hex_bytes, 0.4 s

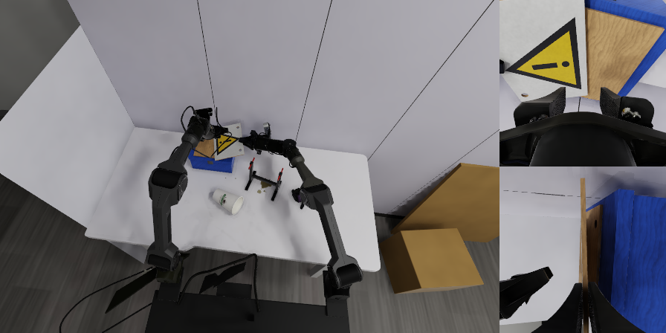R -14 951 722, -93 20 32, 22 97 3, 5. L -145 906 714, 7 87 48, -99 11 -6, 42. Camera 1090, 2 85 52, 100 -2 0

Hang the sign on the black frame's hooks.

81578C7947EA7FB7EFFFF80080080080080080097B
